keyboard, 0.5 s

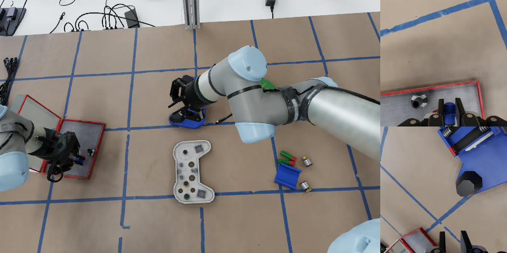R -85 683 374, -59 80 12, 51 48 -71, 21. L -393 771 244, 23 97 -2, -26 4 -96, 16. Camera 823, -5 91 42, 100 6 0

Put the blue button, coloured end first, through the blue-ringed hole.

R> x1 L> r10 i11 e15 j1 x16
